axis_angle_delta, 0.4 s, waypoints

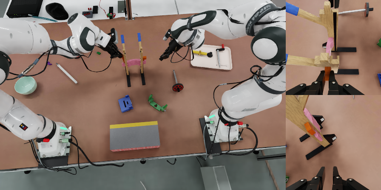R 416 -190 152, 0 53 -85, 87 -41 -26, 19. L 410 82 216, 3 -51 -86, -100 -6 0, 12. Camera -264 -18 1050, 42 -2 -91, -8 -100 -1

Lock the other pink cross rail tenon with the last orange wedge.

right position: 0.0 0.0 0.0; rotation: -0.81 0.28 -0.52 0.1; gripper: 2.0
left position: -0.1 -0.1 -0.7; rotation: 0.68 -0.73 0.05 0.2; gripper: 0.0
